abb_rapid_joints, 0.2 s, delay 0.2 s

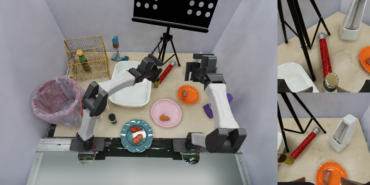R joints -1 73 71 -40 -1 0, 341 -308 230, 75 1 -67, 0 -100 -1, 74. L joints -44 121 99 -13 0 0, 416 -96 134, 59 -56 -58, -70 -72 -1, 51. Camera -169 -5 954, 49 1 -87, 1 -100 0
T_ROB_R: MoveAbsJ [-1.0,73.1,71.4,-40.2,-1.0,-0.1], vmax, fine, tool0;
T_ROB_R: g_MoveTo 74.0;
T_ROB_L: MoveAbsJ [-44.1,120.5,98.8,-13.4,-0.2,0.3], vmax, fine, tool0;
T_ROB_L: g_MoveTo 51.4;

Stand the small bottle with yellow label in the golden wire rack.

T_ROB_L: MoveAbsJ [-45.3,123.9,104.6,-14.3,0.2,-0.5], vmax, fine, tool0;
T_ROB_L: g_MoveTo 51.6;
